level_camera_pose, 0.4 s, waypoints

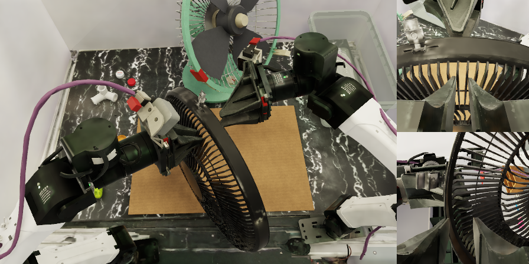R 27 512 336, -98 10 -15, 10 99 1, 28. L -34 514 287, 85 14 51, 52 1 -86, 12. Camera 942, -4 86 50, 100 5 0
R507628334402510485510599501028 L492628322585514551552501414012

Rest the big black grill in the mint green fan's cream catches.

R519633339403520484520598504028 L493627323585513551551502414000
